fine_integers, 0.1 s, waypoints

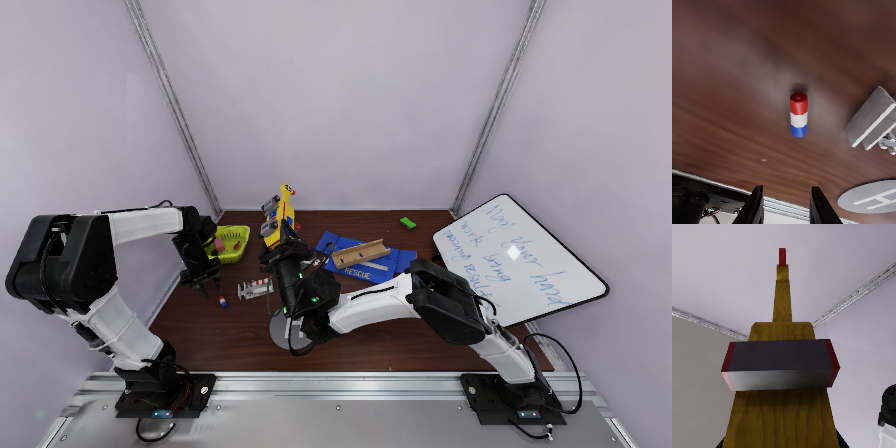R 235 138 310, 86 32 40, 0 79 -62, 44. L 225 366 77, -24 -16 -96, 59 -81 -1, 29. Camera -171 0 651, 78 1 -63, 0 -100 -1
23500,13767,30974,-6035,9946,-3408,4388,22460,36649,7712,28852,9350,-4242,2939

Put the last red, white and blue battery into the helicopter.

23508,13800,30921,-5953,9988,-3371,0,22172,36722,9044,29699,10056,-179,2998
